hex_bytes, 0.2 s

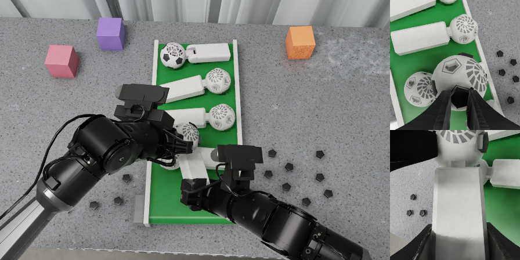R 0 668 201, -55 69 47, 83 54 17, 44. L -47 641 281, 43 81 40, 90 -33 -29, 18. Camera 850, -1 91 42, 100 1 0

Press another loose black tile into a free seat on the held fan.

800800800800800800FFF8027FF8318167DD7FEDE0
